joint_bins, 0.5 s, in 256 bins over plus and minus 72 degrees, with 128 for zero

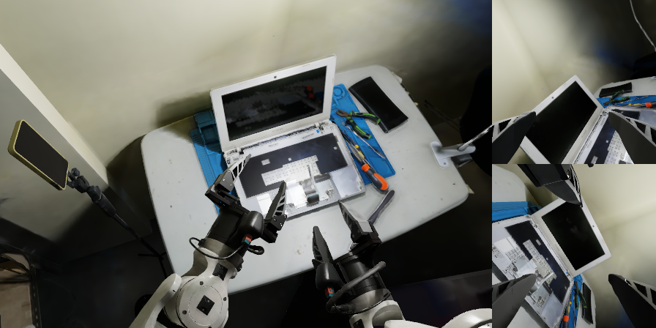R joints -144 -34 64 -138 -20 34 -49, 258 -204 182, 96 -1 -27, 23 -50 84, 82. L joints 94 -63 -43 -122 15 16 1, 361 -100 236, 71 -70 -11, -66 -59 -48, 82. Camera 116 6 860, 40 -12 -91, -28 -96 0

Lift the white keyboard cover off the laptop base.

128 128 128 128 128 128 128 255 87 144 177 142 152 129 132 255
